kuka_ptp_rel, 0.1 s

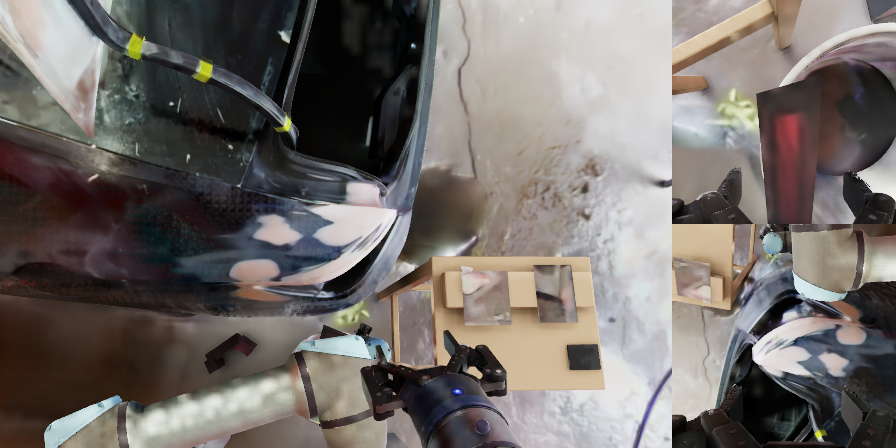R joints 99 -121 106 -104 -86 -7, 349 -92 1398, 46 15 -88, -30 95 0, 80. L joints 23 6 82 -173 -86 -138, 342 -111 411, 3 11 -99, -94 33 1, 83. Camera 339 38 2003, 23 -3 -97, 12 -99 6

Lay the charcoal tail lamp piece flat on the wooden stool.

R: GRIP(79.4)
L: PTP_REL {A1 0.01, A2 -0.20, A3 0.25, A4 -0.03, A5 0.00, A6 0.02}
L: GRIP(83.0)
